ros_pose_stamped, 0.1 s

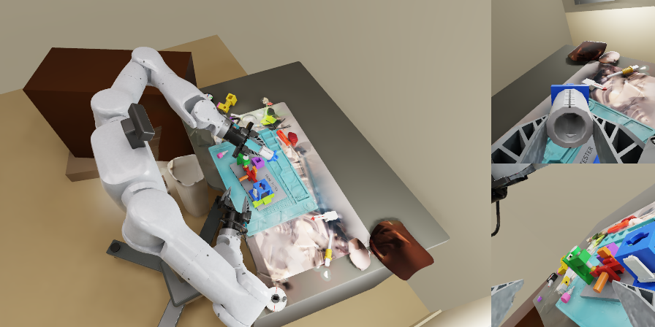R 292 -60 115, 59 81 1, 56 -40 -72, 80. L 418 -12 245, 64 -61 -47, -75 -62 -23, 34. Camera 68 -577 1118, 26 51 -82, 89 -45 0
right_pose: {position: {x: 0.2924, y: -0.0596, z: 0.1149}, orientation: {x: -0.702, y: -0.048, z: -0.456, w: 0.545}}
right_gripper: {position: 0.0797}
left_pose: {position: {x: 0.4183, y: -0.0122, z: 0.2448}, orientation: {x: 0.746, y: -0.420, z: 0.501, w: 0.125}}
left_gripper: {position: 0.0338}

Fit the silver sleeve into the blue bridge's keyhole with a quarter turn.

right_pose: {position: {x: 0.2923, y: -0.0594, z: 0.1166}, orientation: {x: -0.702, y: -0.047, z: -0.457, w: 0.544}}
right_gripper: {position: 0.0808}
left_pose: {position: {x: 0.4200, y: -0.0174, z: 0.2459}, orientation: {x: 0.756, y: -0.468, z: 0.445, w: 0.109}}
left_gripper: {position: 0.0185}
